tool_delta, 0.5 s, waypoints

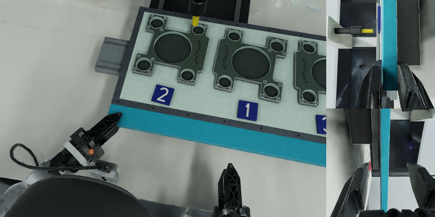R 119 567 116, 3 0 100, 0 -100 0, 46. L -91 569 223, 70 2 71, 0 100 -2, 14. Camera 682, 0 92 40, 100 0 0

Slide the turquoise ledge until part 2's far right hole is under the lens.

R500500500500501500501 L490500496500498501489
